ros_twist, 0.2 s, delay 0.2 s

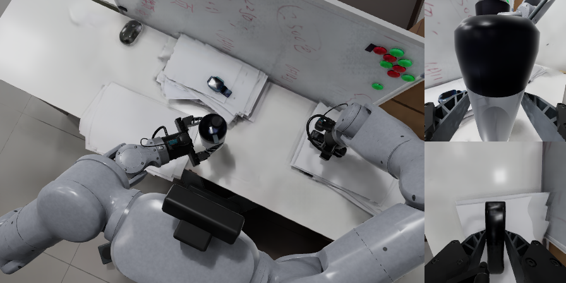R 393 -242 96, 0 0 -100, 99 -13 0, 27. L 262 75 167, 73 -62 -28, -65 -76 0, 74. Camera 89 -1 1148, 15 7 -99, 43 -90 0

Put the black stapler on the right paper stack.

right_twist: {linear: {x: 0.070, y: -0.121, z: -0.019}, angular: {x: -0.01, y: -0.01, z: -0.01}}
right_gripper: {position: 0.019}
left_twist: {linear: {x: 0.002, y: -0.139, z: 0.003}, angular: {x: -0.02, y: -0.01, z: -0.23}}
left_gripper: {position: 0.061}
